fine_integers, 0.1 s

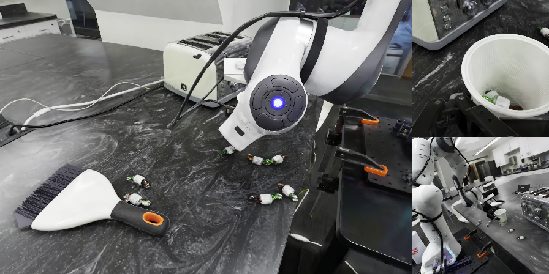R 431 29 61, 27 -81 -52, -94 -34 3, 77. Camera 305 581 385, 35 -73 -59, -90 -43 0
43123,2914,6148,19158,-13202,10413,7749

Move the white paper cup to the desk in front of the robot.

43804,2839,5873,19051,-13230,10888,7807
